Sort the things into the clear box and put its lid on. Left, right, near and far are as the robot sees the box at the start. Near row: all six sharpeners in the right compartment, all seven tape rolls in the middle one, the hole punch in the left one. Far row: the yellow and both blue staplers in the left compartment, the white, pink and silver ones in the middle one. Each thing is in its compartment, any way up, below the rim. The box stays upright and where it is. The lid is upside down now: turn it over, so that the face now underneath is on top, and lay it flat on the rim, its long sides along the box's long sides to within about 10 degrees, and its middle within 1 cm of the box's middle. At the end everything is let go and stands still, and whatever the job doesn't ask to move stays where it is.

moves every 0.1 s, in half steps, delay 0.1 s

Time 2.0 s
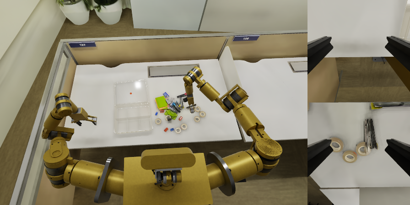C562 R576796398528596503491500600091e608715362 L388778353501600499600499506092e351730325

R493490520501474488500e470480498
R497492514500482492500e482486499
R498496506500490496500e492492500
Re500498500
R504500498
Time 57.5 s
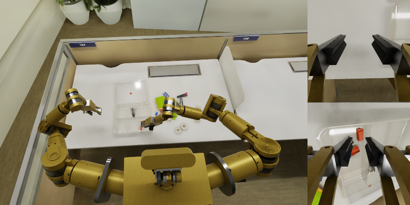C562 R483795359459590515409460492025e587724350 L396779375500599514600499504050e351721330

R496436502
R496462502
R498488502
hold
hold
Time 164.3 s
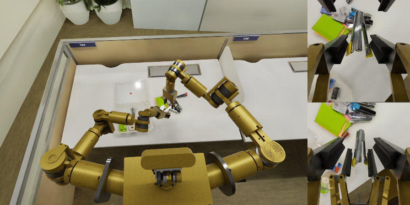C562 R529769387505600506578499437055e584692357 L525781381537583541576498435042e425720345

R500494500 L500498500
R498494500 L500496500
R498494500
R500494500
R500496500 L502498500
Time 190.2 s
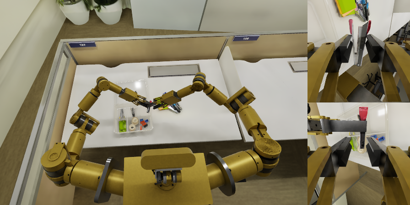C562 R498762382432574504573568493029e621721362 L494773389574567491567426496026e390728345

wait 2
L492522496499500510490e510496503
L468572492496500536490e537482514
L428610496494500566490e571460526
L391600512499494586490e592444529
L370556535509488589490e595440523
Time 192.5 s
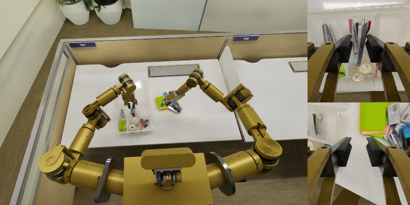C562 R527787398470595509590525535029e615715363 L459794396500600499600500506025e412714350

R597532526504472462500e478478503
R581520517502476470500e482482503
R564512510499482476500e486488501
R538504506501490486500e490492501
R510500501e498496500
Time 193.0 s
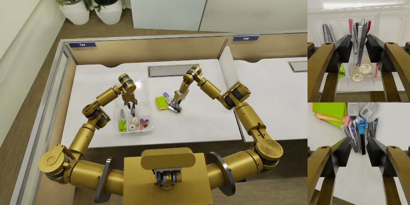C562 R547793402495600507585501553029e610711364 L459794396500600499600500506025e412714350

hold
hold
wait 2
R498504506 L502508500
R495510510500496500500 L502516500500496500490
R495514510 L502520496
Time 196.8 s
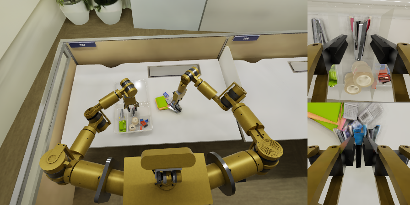C562 R545801407495600507579500561014e605712362 L459805395500600499599500515044e413719348

hold
hold
hold
R500480500 L500472500
R500462500 L500444500
R498454504 L502432504
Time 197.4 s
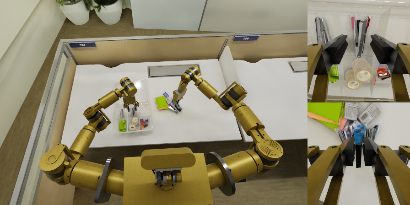C562 R545797406495600506579500561014e605709363 L459799394500600498599500515044e413716349

R498452504 L502432506
R498450504 L502432506502500500507
R498450502 L502432504502500500507
R498470502 L502460502502502498505
R498490502 L502488502
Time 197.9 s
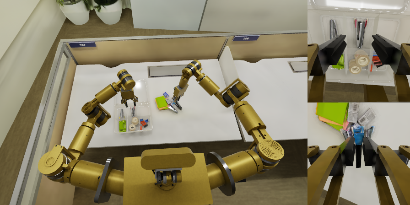C562 R545785407495600507580500561014e605704364 L459782396500600500599500515050e413709352

hold
hold
hold
L523514489495502490500e492512498
L576542458486510459500e458548492
L626546425480514429500e413588477
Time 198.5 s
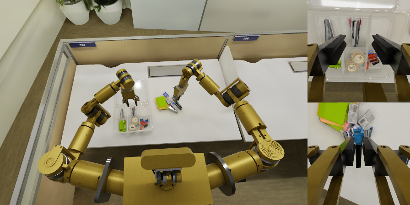C562 R545785407495600507580500561014e605703364 L465784393509600497599491512050e409711351

L633512415481508411500e386608459
L606464434485500411500e379606443
L558438461492492425500e395582440
L521450485496490456500e428552454
L496488494497496486500e473518480
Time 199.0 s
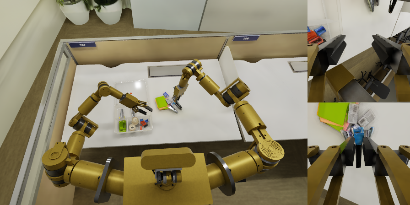C562 R545785407495600507580500561014e605703364 L493777378575565487566426514050e385733341

hold
hold
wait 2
R494502500500502502490e502504500
R474508493497508510490e506514498
R447514481495518520490e514526499
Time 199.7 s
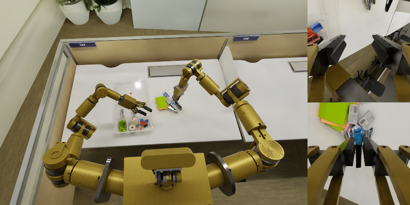C562 R542785406492599506581503558014e606705364 L493777377576564486565426514050e382735339

R429518472492526528490e520536497
R418516463488530533490e524546495
R414508459482534537490e527550491
R412500455476538537490e527552489
R419490453472538536490e529550488
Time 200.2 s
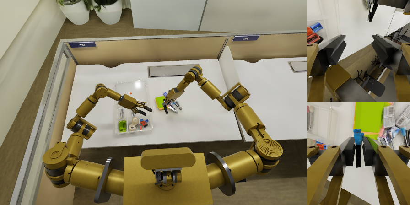C562 R519787396461592500589537527014e612715362 L493777377576564486565426514050e382735339

R426482454472536534490e531550486
R440478459472534530490e531546486
R452478465474526527490e527538485
R467482474481520519490e519528489
R485490485487512509490e510516493
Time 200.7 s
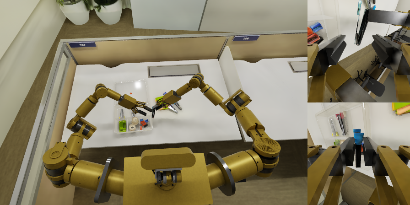C562 R502780386437577495577562490014e618725359 L493777377576564486565426514050e382735339

R496498494496502504490e504504498
hold
hold
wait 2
R492492504
R482484505
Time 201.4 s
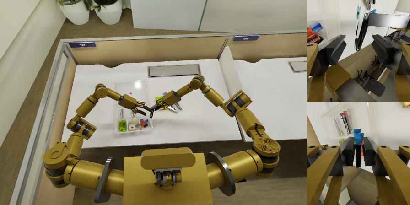C562 R502779386435576494576564487014e618726359 L493777377576564486565426514050e382735339

R480482503
R478480503
R478480505500500498490
R478480503
R486486501
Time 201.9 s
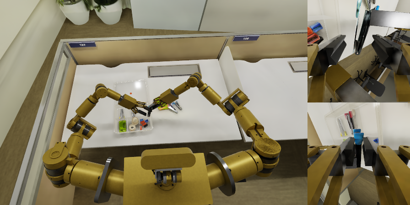C562 R496774387436576494576563487014e613723360 L493777377576564486565426514050e382735339

R496496500
L500500500500500500460
L500500500500500500460
L500500500500500500462
L500500500500500500476
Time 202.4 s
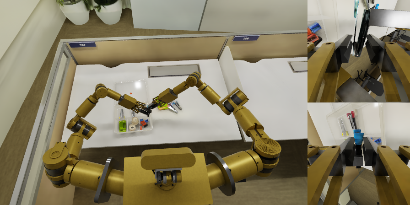C562 R495774387436576494576563487014e612722360 L494776377576563486565425514025e382735339

L500500500500500500476
L500500500500498500476
R500500500500502500518
R500500500500500500518
R500500500500500500515
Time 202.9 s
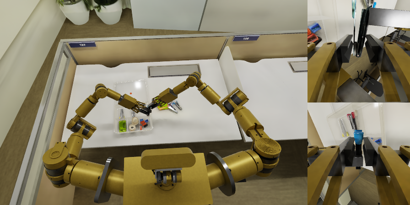C562 R495774387436576494576563487027e612722360 L494776377576563487565425514021e382735339

L500500500500500500480
L500500500500500500480
L500498500500500500480
hold
R508490500
R516482501
R518480503
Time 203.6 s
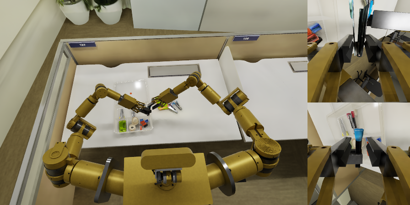C562 R497773387436576494576563487029e613722360 L494776377576563487565425514021e382735339

R516480503
R512484505
R508484504500500500509 L500496500
R508482502500500500509 L500492500
R508482502500500500506 L500490500
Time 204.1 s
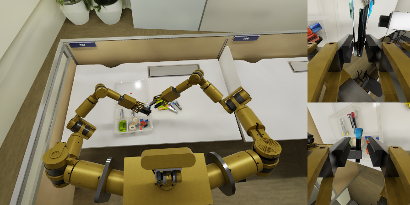C562 R500768387436577494577563487036e615720362 L493776377576564486565425515021e382735339

R506484502 L500492500
R504486502 L500492502
R504488500 L500492502
R504488500 L502492500
R504488502 L502494500
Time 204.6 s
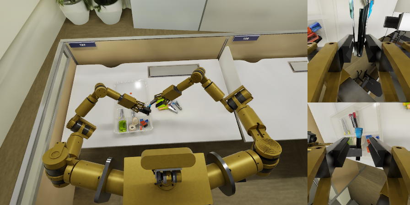C562 R501765387436577494577563487036e616718362 L493774377576564486565425515021e382735339

R504490502 L500496500
R504492502 L500496500
R502492500 L500494500
R502492500 L500494500
R502494502 L500496500
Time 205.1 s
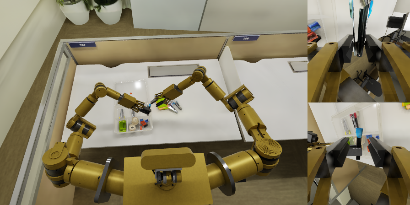C562 R502763387436577494577563487037e617717363 L493773377576564486565425515021e382734339

R502494502 L500496500
R502494500
R502494500
R502494500 L500496500
R502494500
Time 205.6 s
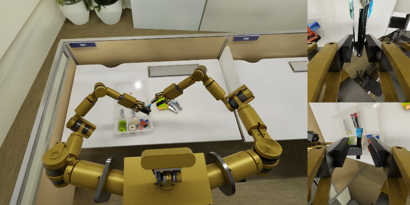C562 R503761387436577494577563487037e617716363 L493773377576564486565425515021e382734340

R502496502
R502496502 L500496500
R502494500 L500496500
R502494500
R500496500 L500498500
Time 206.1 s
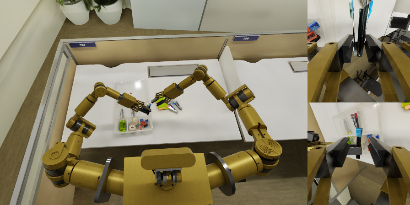C562 R503760387436577494577563487037e617716363 L493772377576564486565425515021e382734340

R500496502 L500496500
R502496502
hold
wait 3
L482522499501502512490e504494504
L430572500504506540490e509480515
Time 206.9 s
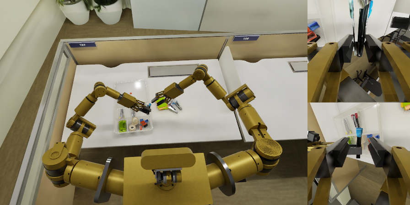C562 R503759388436577494577563487037e617715363 L491773377574566486568428514021e383732341

L363610510508506569490e515466523
L304606533515502587490e518458527
L279564552517496591490e520454527
L299518555518490577490e519458523
L373490541513492547490e509472513
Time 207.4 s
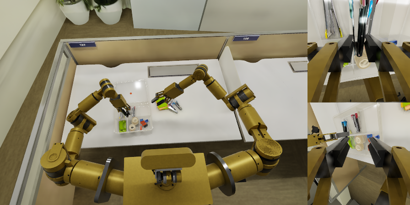C562 R503759388436577494577563487037e617715363 L446795384515599494598486511020e386724346

L453492517505498518490e506488506
L494496504
hold
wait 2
R520526503508494492500e510506499
R577588514530480474500e528512498
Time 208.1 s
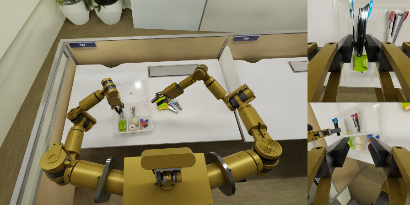C562 R504760388437578495578562489037e620716363 L435794388500600499599500513020e387721347

R647646528549464453500e550520493
R696664537556454437500e563522492
R712644540552450433500e563520490
R684602534539456442500e555516489
R619556521522472465500e539510492
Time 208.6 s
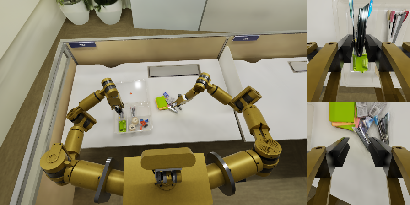C562 R551796398482596520589507545037e630719362 L435794388500600499599500512020e387721347

R546520505507490486500e518506495
R510504501
hold
hold
hold
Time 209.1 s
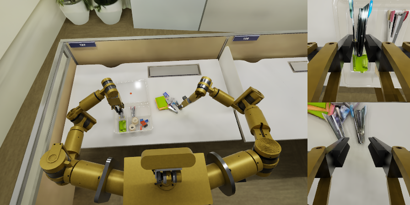C562 R557798399487597523587500549037e633720361 L435794388500600499599500512020e388721347

R498510508500498500500 L506512500500496500490
R495518516 L510522501500494500490
R495516514500498500500 L510522497500496500490
R495518512500496502500 L506524496500494500490
R495520514500496502500 L502528498500494500490
R497518514 L500526498500494500490
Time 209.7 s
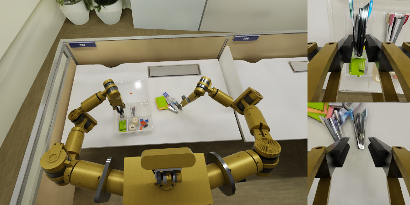C562 R556803403486596522585501552037e633722360 L437799389500600500598500518020e389723346

R495522510500498500500 L500526496
R496526506500496500500 L500528496500496500490
R498524504 L500526496500494500490
R498524502 L500526496
R498526502 L500528498
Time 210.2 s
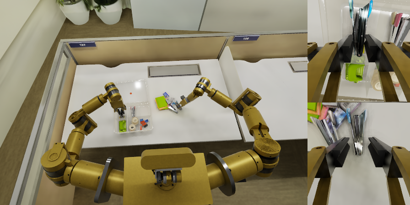C562 R555809405485596523585501553037e632724360 L438805388501600501597499522020e388727345

R498524500 L498524496
R500514498 L498512496
R500504498 L498504498
R500500500500498500463 L500500500500500500519
R500500500500498500463 L500500500500500500519
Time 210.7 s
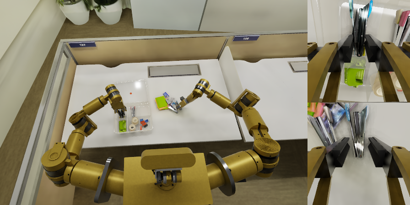C562 R555812405485596522585501553031e631726359 L437808388501600500597499523021e388728344

R502502500500500500476 L500502500500500500516
R500502500500500500477
R500500500500500500477
R500500500500500500477
hold
R500474500 L500464500
R500446500 L500428500
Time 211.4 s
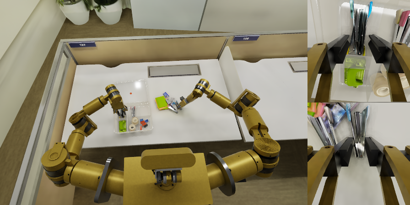C562 R555811405486597522584500554024e631724359 L437807386500600499597501522037e389727345

R498434504 L504414506
R498434506 L504414506
R498434506 L502414506500500498514
R498434504 L502414504500500498514
R498460504 L504448506502500500509
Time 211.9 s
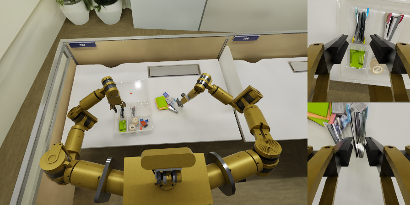C562 R555796405486597522584500554024e631719362 L436787387500600499598500522046e389719348

R498488504 L504484506
hold
hold
hold
R492506496502500498490e488502501
R467522482504500492490e458510500
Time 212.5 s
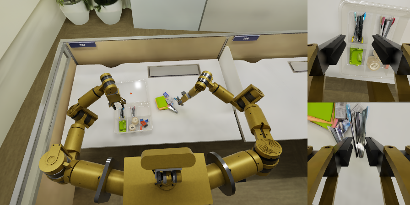C562 R555792405486596523585500553024e627717362 L437782388500600500597500522050e390715350

R434538464509496488490e420518495
R403542448515494489490e395524486
R383534439521492489490e379524475
R371518437526490493490e376520467
R373500435526490499490e388516462
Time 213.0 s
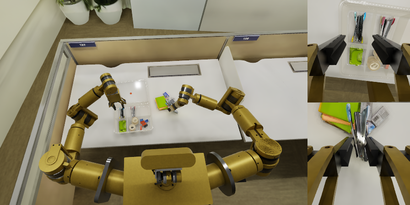C562 R531801395494592540583482553024e606721359 L437782388500600500597500522050e390715350

R393490442522490503490e412510463
R430490462514492503490e447504475
R469496480504494500490e479502489
R492500494
hold
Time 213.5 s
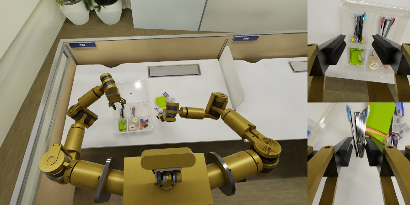C562 R516799386490587549580478555024e591723353 L437782388500600500597500522050e392715350

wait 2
L518504503500498498500e508502500
L568512510500490492500e538500504
L627522515499482486500e574498506
L673528518499478484500e606494504
L698530513501476484500e626490495
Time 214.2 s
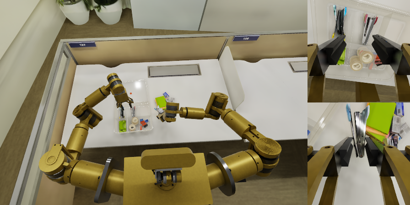C562 R516799386490587549580478555024e591723353 L461787391510600500593491536050e404715350

L706526506503474484500e633488485
L692522499503474484500e628486475
L667516493503478486500e612486470
L627510491503484490500e588486471
L579504492504492494500e553492479
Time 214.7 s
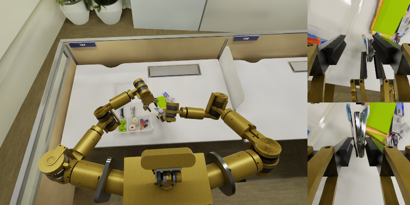C562 R516799386490587549580478555024e591723353 L507792392522597506580478556050e431712346

L530500494e521498491
L506500496
hold
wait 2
R498488500
R494476498
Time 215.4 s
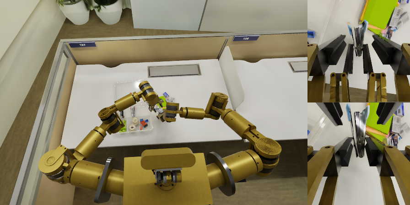C562 R517799386491587549580477555024e591722353 L511792392523597508579477557050e436711344

R492474498
R492472500
R492472500
R490472499 Le494486506
R494484500 Le494486506
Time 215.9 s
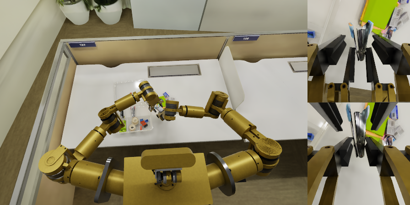C562 R516792386492587549580477555024e589720353 L511793391523597507579477557050e436711344

R498496500 L494498508
L500500500498500500460
L502502496498500500460
L504500498500498500462
L502500498500500500464
